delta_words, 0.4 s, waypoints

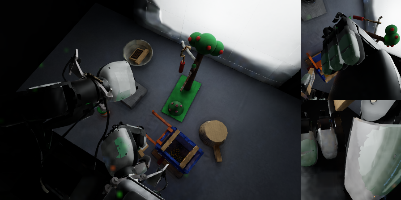R -39 558 92, -2 96 27, 52 24 -82, 82, tips 31 125 74, 32 18 82, 22 75 8, 38 73 -4, 53 71 -16. L -126 529 237, -21 98 -2, 84 19 51, 89, tips 21 -130 81, 22 -16 85, 19 -74 16, 36 -73 4, 52 -73 -8. Camera 740, 0 93 37, 100 0 0

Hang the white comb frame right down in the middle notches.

R right 76 up 11 tipnear 11 cw 13 tipleft 17 close 16t500500500 L right 0 open 6t500500500i500499500
